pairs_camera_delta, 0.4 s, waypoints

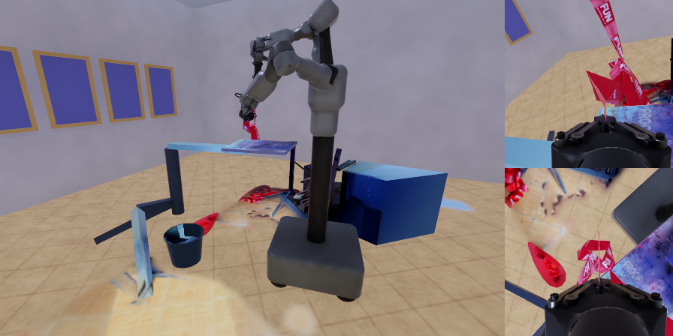R 31 -566 1773, -5 96 27, 53 25 -81, 2. L -45 -304 1560, -11 15 98, 95 29 6, 2. Camera 311, -2 -96 -29

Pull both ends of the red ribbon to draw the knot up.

R: position x=-7 y=-7 z=+3 rotation rx=-1.2 ry=+2.4 rz=+5.8 grip=-2 | L: position x=-19 y=+5 z=-45 rotation rx=-1.0 ry=-1.1 rz=+2.1 grip=-2
